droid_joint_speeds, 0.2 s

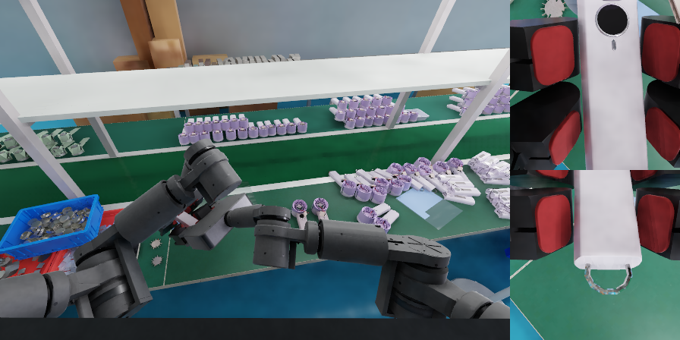R joints 150 -111 4 63 34 -47 -141, 573 244 186, 40 62 -67, 81 -58 -6, 22. L joints -128 -115 142 -75 14 125 -100, 596 285 186, 27 39 -88, 78 -63 -3, 10. Torso joints 592. Base. Camera 132 1 847, 74 1 -68, 0 -100 0

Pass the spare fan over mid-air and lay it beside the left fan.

[0.00, 0.00, 0.00, 0.00, 0.00, 0.00, 0.00, 0.88, 0.03, 0.02, -0.01, -0.05, 0.04, 0.02, 0.04, 0.60, 0.000, 0.000, 0.000, 0.00]
